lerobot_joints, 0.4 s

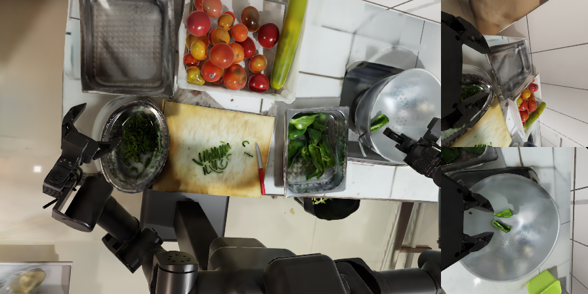R joints 68 -97 -59 -82 -107 53 -25, 438 -628 233, 31 -28 -91, -27 -94 20, 60. L joints 4 8 48 -129 -30 47 -91, 370 443 272, 75 -32 -59, -38 -92 2, 103. Camera 385 339 1195, -8 -26 -96, 14 -96 25
{"right_j1.pos": 67.9, "right_j2.pos": -96.7, "right_j3.pos": -59.1, "right_j4.pos": -81.7, "right_j5.pos": -106.7, "right_j6.pos": 52.6, "right_j7.pos": -24.5, "right_grip.pos": 58, "left_j1.pos": 4.4, "left_j2.pos": 7.7, "left_j3.pos": 47.7, "left_j4.pos": -128.9, "left_j5.pos": -30.3, "left_j6.pos": 46.8, "left_j7.pos": -91.4, "left_grip.pos": 100}

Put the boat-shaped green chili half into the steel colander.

{"right_j1.pos": 61.9, "right_j2.pos": -83.0, "right_j3.pos": -63.7, "right_j4.pos": -98.8, "right_j5.pos": -103.4, "right_j6.pos": 59.6, "right_j7.pos": -26.9, "right_grip.pos": 59, "left_j1.pos": 4.4, "left_j2.pos": 7.7, "left_j3.pos": 47.7, "left_j4.pos": -128.9, "left_j5.pos": -30.3, "left_j6.pos": 46.8, "left_j7.pos": -91.4, "left_grip.pos": 100}
